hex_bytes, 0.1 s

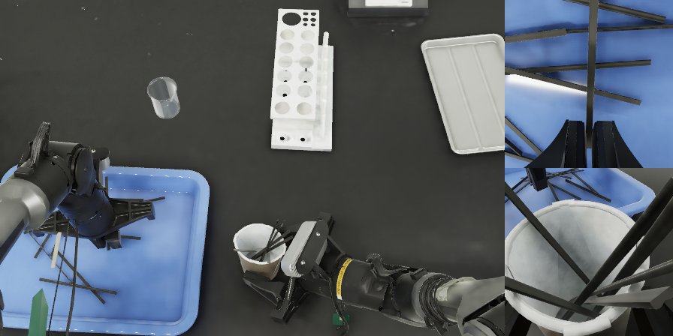R -14 819 307, -82 41 40, 45 2 89, 54. L -243 822 339, 1 100 0, 99 -1 14, 3. Camera 862, -3 87 48, 100 4 0

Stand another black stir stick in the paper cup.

800800800800800800728800800805800800800FE6
